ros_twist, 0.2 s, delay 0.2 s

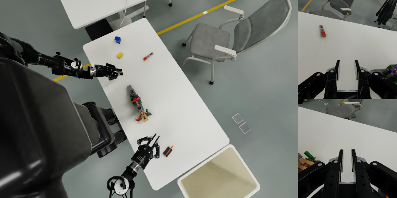R 291 -203 191, 83 37 -42, 43 -90 5, 17. L 278 273 104, 85 -23 -47, -11 -96 27, 34. Camera 280 -142 846, 11 21 -97, 89 -46 0

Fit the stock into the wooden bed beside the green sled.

right_twist: {linear: {x: 0.000, y: 0.000, z: 0.000}, angular: {x: 0.00, y: 0.00, z: 0.00}}
right_gripper: {position: 0.017}
left_twist: {linear: {x: 0.028, y: 0.133, z: -0.007}, angular: {x: 0.00, y: 0.24, z: 0.33}}
left_gripper: {position: 0.034}
